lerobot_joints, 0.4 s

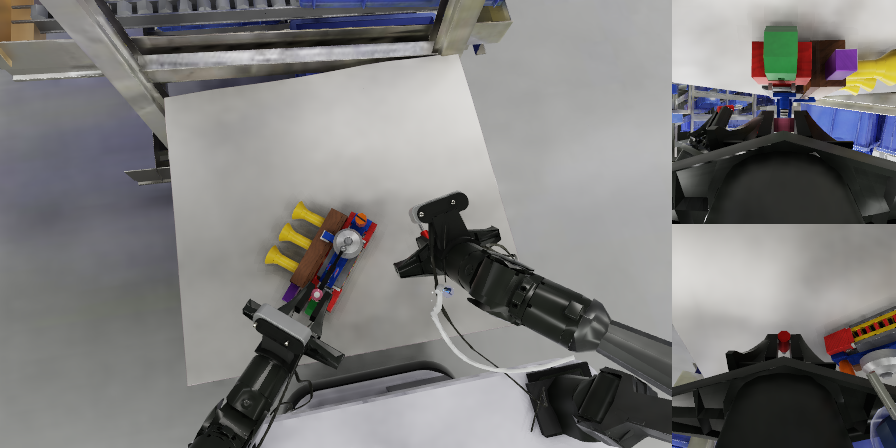R joints 42 88 -57 -24 44 48, 292 -101 72, 47 6 -88, -17 99 -2, 12. L joints -40 71 -12 2 -31 -2, 238 95 78, 70 -61 -38, 65 76 -2, 18. Camera 161 84 750, 27 -6 -96, -19 -98 1
{"right_j1.pos": 42.3, "right_j2.pos": 87.9, "right_j3.pos": -57.4, "right_j4.pos": -23.6, "right_j5.pos": 43.7, "right_j6.pos": 48.4, "right_grip.pos": 14, "left_j1.pos": -40.0, "left_j2.pos": 70.7, "left_j3.pos": -12.3, "left_j4.pos": 1.5, "left_j5.pos": -30.8, "left_j6.pos": -2.5, "left_grip.pos": 21}

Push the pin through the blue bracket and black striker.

{"right_j1.pos": 47.9, "right_j2.pos": 86.3, "right_j3.pos": -58.7, "right_j4.pos": -14.7, "right_j5.pos": 36.3, "right_j6.pos": 29.1, "right_grip.pos": 0, "left_j1.pos": -40.0, "left_j2.pos": 70.7, "left_j3.pos": -12.3, "left_j4.pos": 1.5, "left_j5.pos": -30.8, "left_j6.pos": -2.5, "left_grip.pos": 0}
